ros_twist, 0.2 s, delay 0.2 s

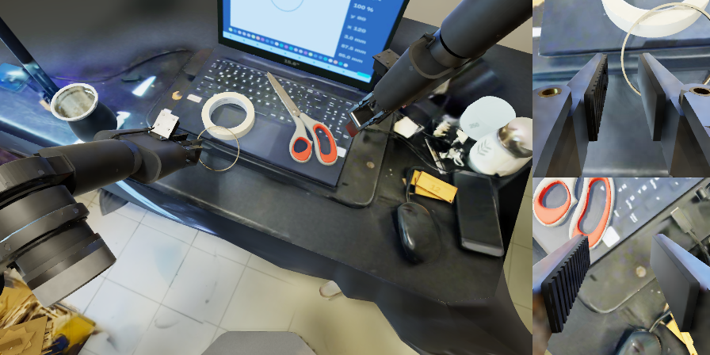R 590 -185 132, 21 12 -97, 50 -87 -1, 42. L 591 115 68, 59 -15 -80, -39 -91 -12, 21. Camera 307 -27 546, 41 0 -91, 0 -100 0

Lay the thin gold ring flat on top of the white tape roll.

right_twist: {linear: {x: 0.000, y: 0.000, z: 0.000}, angular: {x: 0.00, y: 0.00, z: 0.00}}
right_gripper: {position: 0.043}
left_twist: {linear: {x: 0.022, y: 0.006, z: -0.030}, angular: {x: 0.02, y: 0.00, z: -0.01}}
left_gripper: {position: 0.022}
